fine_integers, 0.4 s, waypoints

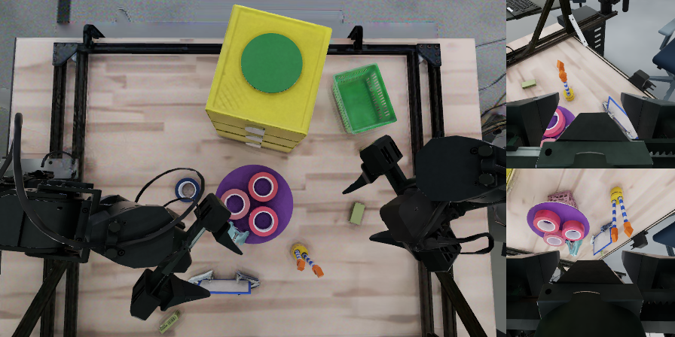R -34 -177 265, -29 53 -80, -87 -49 -1, 78. L -125 49 257, -51 -68 -53, -78 62 -5, 78. Camera 1 3 699, 8 -2 -100, 0 -100 2
-3437,-17738,26490,-23390,13551,7706,7836,-12464,4862,25726,9208,-19765,5706,7838

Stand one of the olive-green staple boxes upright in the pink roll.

-3440,-17735,26498,-23397,13557,7705,7900,-22414,7425,16455,4853,-25961,5040,7856
